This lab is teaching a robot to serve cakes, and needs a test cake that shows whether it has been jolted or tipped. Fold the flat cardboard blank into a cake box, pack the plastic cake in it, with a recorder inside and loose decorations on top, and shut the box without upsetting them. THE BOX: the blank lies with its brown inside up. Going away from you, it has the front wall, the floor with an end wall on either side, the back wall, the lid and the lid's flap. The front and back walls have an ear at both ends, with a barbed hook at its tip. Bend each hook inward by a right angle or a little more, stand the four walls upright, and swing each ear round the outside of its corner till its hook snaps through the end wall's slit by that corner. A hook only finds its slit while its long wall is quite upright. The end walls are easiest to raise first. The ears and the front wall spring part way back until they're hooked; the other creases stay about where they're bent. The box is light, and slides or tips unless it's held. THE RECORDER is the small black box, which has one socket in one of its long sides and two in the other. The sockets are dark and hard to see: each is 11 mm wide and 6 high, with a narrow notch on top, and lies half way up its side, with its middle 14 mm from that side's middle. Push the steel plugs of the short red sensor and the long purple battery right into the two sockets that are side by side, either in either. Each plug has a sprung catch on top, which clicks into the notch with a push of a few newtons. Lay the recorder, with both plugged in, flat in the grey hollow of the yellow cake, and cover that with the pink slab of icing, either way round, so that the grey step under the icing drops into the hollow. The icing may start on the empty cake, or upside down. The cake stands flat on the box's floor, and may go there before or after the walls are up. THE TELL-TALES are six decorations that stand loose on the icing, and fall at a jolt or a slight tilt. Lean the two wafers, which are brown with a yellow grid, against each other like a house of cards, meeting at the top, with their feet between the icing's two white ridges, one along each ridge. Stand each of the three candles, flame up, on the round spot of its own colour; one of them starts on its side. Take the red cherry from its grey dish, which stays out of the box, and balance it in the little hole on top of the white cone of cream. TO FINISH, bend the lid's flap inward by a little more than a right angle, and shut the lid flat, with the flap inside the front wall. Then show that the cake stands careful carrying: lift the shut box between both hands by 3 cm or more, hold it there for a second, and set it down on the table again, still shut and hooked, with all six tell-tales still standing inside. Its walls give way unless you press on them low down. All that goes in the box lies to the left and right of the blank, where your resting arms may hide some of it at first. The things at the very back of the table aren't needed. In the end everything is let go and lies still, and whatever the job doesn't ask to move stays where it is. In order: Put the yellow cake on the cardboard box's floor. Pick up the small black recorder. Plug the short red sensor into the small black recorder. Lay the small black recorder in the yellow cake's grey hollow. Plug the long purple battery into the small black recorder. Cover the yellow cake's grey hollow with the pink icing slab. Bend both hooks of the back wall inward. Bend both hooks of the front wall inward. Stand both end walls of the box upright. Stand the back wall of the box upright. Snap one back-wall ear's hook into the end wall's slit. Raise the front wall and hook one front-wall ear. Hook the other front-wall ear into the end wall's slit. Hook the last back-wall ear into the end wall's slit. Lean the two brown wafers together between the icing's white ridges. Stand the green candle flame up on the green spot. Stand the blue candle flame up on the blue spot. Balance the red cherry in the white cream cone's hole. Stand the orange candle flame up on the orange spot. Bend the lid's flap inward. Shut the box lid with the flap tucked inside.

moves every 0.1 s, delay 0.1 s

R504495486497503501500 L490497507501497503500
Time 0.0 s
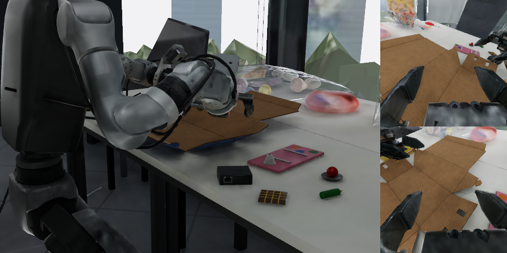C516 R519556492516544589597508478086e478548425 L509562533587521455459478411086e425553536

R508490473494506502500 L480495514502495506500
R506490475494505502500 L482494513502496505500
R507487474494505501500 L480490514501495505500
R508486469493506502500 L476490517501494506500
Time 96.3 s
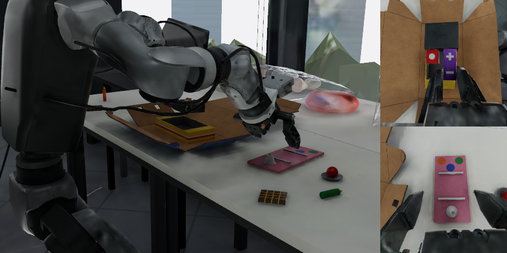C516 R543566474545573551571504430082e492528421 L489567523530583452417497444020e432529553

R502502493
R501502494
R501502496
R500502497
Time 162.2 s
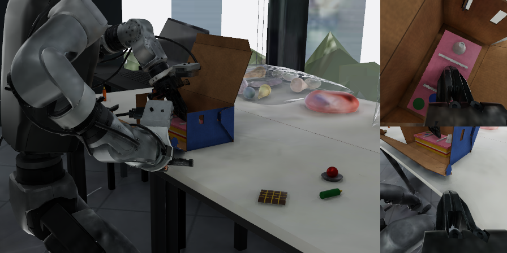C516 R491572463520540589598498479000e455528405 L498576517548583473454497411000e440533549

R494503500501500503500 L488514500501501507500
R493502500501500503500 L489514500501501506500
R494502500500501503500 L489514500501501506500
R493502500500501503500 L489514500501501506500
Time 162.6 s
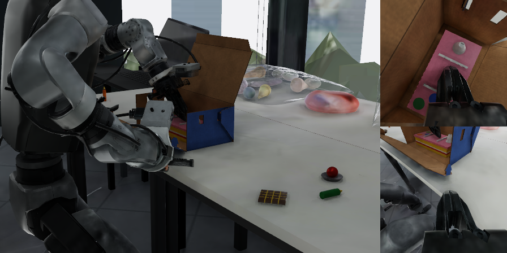C516 R491572463520540589598498479000e455528405 L498576517548584473454497411000e440533549

R493502501501501503500 L489514500501501506500
R494502500501501503500 L489514500501501506500
R494503500500501503500 L489514500502501507500
R494503500500501503500 L489514500502501507500
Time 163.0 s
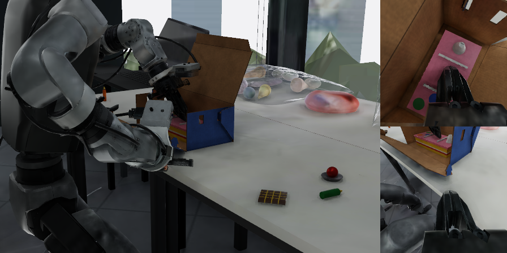C516 R491572463520540589598498479000e455528405 L498576517548583472454497411000e440533549

R494503500500501503500 L488514500502501507500
R494503500500501503500 L489514500502501506500
R493503500500500503500 L489514500502501506500
R494502501 L489514500501501506500
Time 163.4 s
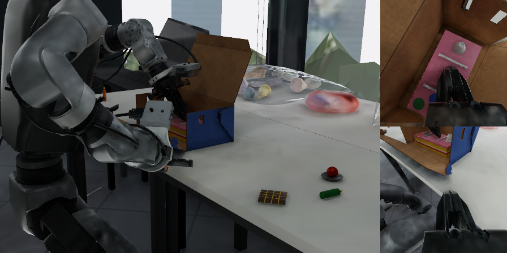C516 R490572463520541589598499479000e454528405 L498576517548583472454497411000e440533549

R496501501 L488514500501501507500
R497501500 L489514500502500506500
R497500500 L489514500502501506500
R497500500 L489514500502501506500
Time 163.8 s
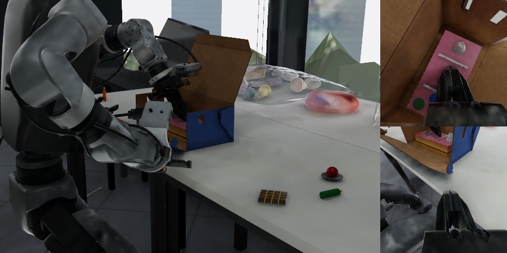C516 R490572463520541589598499479000e454527405 L498576517548583472454497411000e440533549

R497500500 L489514500501501507500
R497500501 L489514500501501507500
R497500501 L488514500501501507500
R497500500 L489514500502501506500
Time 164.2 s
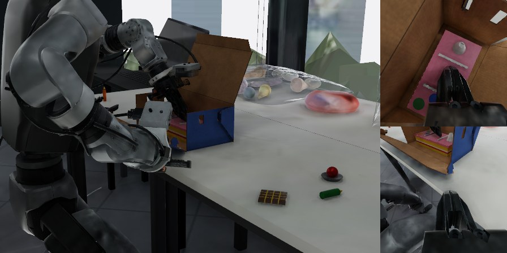C516 R490572463520541589598499479000e454527405 L498576517548583472454497411000e440533549

R497501500 L489514500502501506500
R498501500 L489514500502501506500
R496501505501501501500 L489514500502501506500
R495501511502502501500 L488514500502500507500
R493501515503502501500 L489514500501500507500
R492502516503502501500 L489514501501500506500
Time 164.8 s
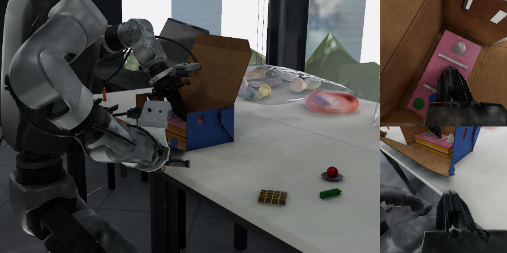C516 R489572465521539589597500477000e454528405 L498576517548584473454497411000e440533549

R492502516502501501500 L488514500501501506500
R492501516502501501500 L489514500501501506500
R495496513 L489515500502501507500
R497491509 L489515501502501507500
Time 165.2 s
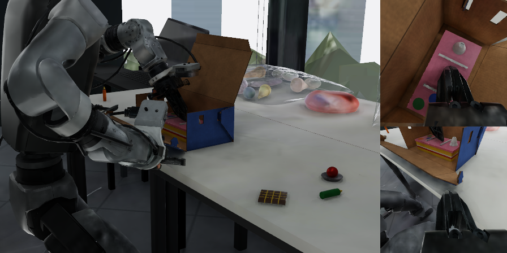C516 R488572470523537590597500475000e453531406 L498576517548583472455497411000e440533549

R501486508 L488514500502501506500
R505483507 L488514500502501506500
R509480509 L489514500502501506500
R511480510 L489515501502501507500
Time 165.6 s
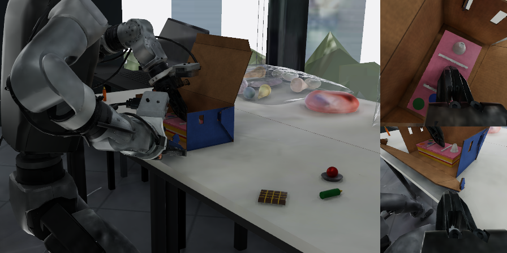C516 R489568472522538590597501476000e455529406 L498576517548583472455497411000e440533549

R513482512 L489515501502501507500
R516484514 L489514500502501507500
R516487514502499501500 L488514500502501506500
R515489513 L488514500501501506500
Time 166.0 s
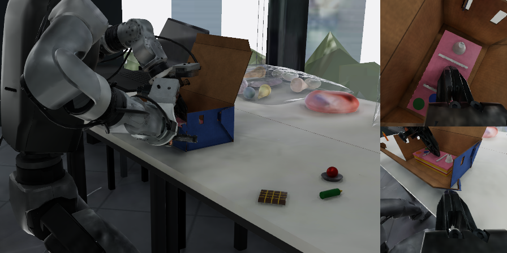C516 R494563476522538590597501476000e459528405 L498576517548583473454497411000e440533549

R513492511502497501500 L489514500501501506500
R513494511501497500500 L489515501502500507500
R511495510501496500500 L489515501502500507500
R509497508501495501500 L488514500502501507500
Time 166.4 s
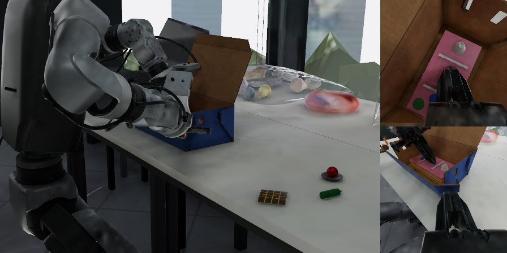C516 R499561480520537591598501479000e465530407 L498576517548583472454497411000e440533549

R507499507501494501500 L488514500502501506500
R507499507501494500500 L488514500502501506500
R506499507501492500500 L489514500502501507500
R504499507501491500500 L489515501502500507500
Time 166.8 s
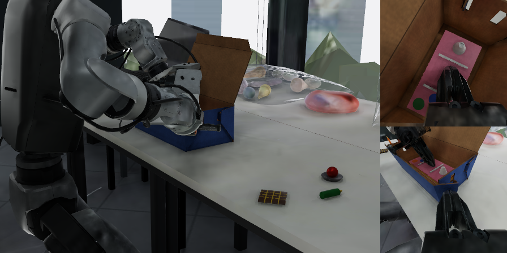C516 R502561483513537592599501486000e470531409 L498576517548583472454497411000e440533549

R503499507501490501500 L488515501502501507500
R503498507501490501500 L488514500501501506500
R502498507501490501500 L488514500501501506500
R502498506502490500500 L489514500501501507500
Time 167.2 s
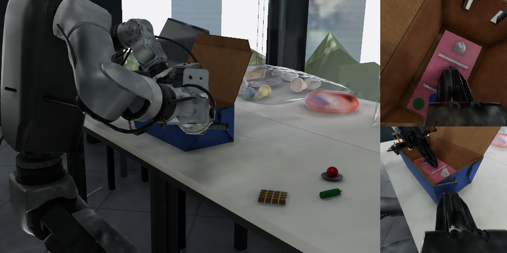C516 R504561485502537593600501497000e475533411 L498576517548583472454497411000e440533549

R500497506502491500500 L489515501502501507500
R499497506502493500500 L488514501502501507500
R497496507502493500500 L489514500502501506500
R495495509503493500500 L488514500502501506500
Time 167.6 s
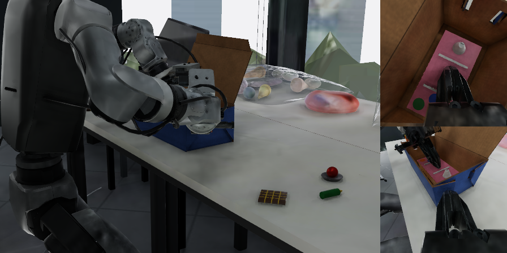C516 R505561486493537593600502506000e478534413 L498576517548583472454497411000e440533549

R496495507503495500500 L489514500502501507500
R497495505502497500500 L489514500502501507500
R496495504502497500500 L488515500502501507500
R496495504502497500500 L489514500501501506500
